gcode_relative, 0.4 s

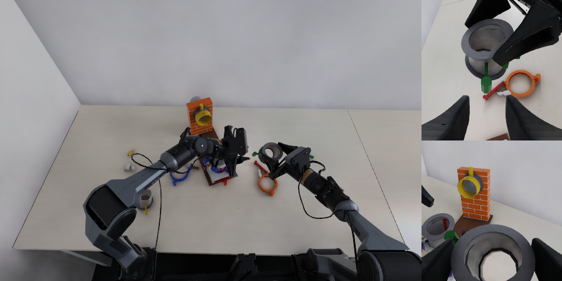R 322 -161 233, 77 59 -23, 61 -80 0, 72. L 303 -61 251, 30 -71 -63, -94 -10 -33, 32. Camera -117 41 929, 57 2 -82, 3 -100 0

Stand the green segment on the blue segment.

T1 G91 G1 X0.0 Y0.0 Z0.0 A0.0 B0.0 C0.0 S60.5
T2 G91 G1 X9.8 Y-18.6 Z-18.4 A0.1 B-0.1 C0.9 S28.4
